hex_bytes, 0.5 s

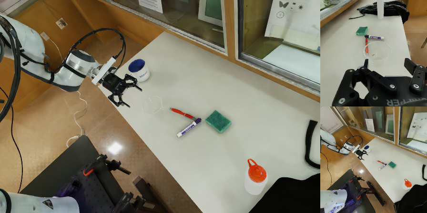R -324 596 496, 71 46 -53, -63 10 -77, 88. Camera 700, -28 78 56, 94 33 0

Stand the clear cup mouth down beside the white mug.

73284E88F8C28BC6E5009
